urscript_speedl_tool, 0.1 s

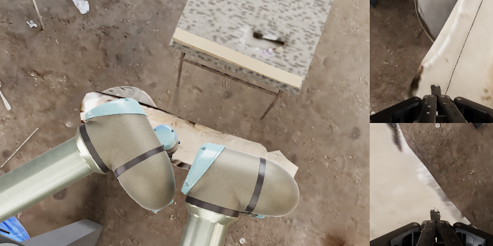R 94 1499 77, -2 100 -1, -83 -3 -56, 0. L -57 1499 133, 2 100 -2, 3 2 100, 1. Camera 1922, 0 99 15, 100 0 0

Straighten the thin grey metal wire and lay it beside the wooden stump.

speedl(in_tool([0.010, 0.005, -0.011, 0.02, -0.01, -0.62]), a=5) # right
rq_move(255) # right
speedl(in_tool([0.005, 0.005, -0.019, 0.00, 0.04, 0.35]), a=5) # left
rq_move(255) # left
